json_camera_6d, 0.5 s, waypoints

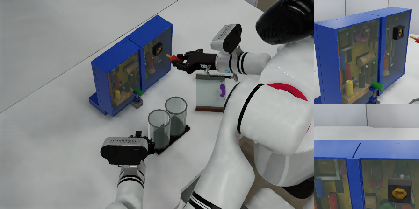R 63 -128 1195, -78 -10 62, 53 -64 56, 23. L -48 80 1067, 3 -47 88, 100 3 -2, 0. Camera 1050, 0 -60 -80
{"right": {"position": [0.063, -0.128, 1.195], "rotation": [-0.339, -0.762, -0.552, 0.525, -0.640, 0.560], "gripper": 0.023}, "left": {"position": [-0.048, 0.080, 1.067], "rotation": [0.018, -0.884, -0.467, 0.999, 0.032, -0.022], "gripper": 0.000}}

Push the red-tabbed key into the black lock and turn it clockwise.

{"right": {"position": [0.045, -0.139, 1.182], "rotation": [-0.463, -0.809, -0.362, 0.665, -0.587, 0.462], "gripper": 0.000}, "left": {"position": [-0.047, 0.079, 1.067], "rotation": [0.008, -0.882, -0.470, 0.999, 0.024, -0.027], "gripper": 0.000}}
